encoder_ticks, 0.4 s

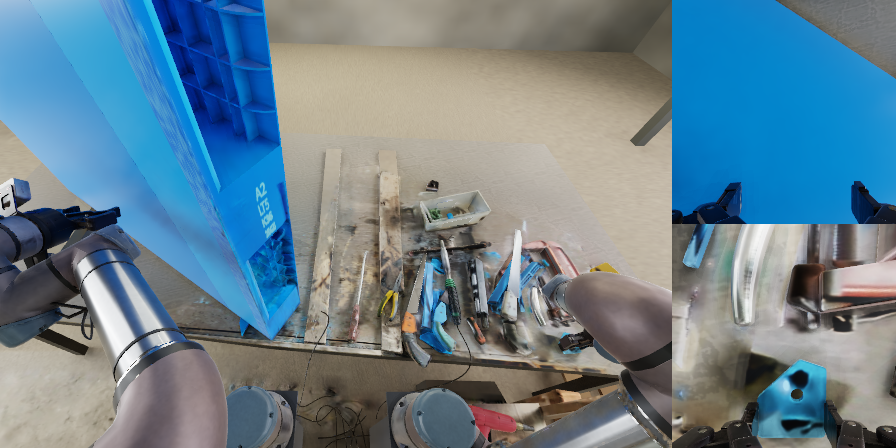R joints -144 -119 -111 -40 90 -238, 216 -734 32, -1 0 -100, 8 -100 0, 56. L joints 138 -99 113 -148 -128 34, 382 579 465, 83 -1 -56, 2 100 0, 87. Camera -63 33 990, 62 -1 -78, 1 -100 2
407,697,783,1593,3073,-665,56,3619,927,3333,361,590,2431,87

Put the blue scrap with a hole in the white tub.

439,743,803,1531,3075,-783,16,3619,927,3333,361,590,2431,87
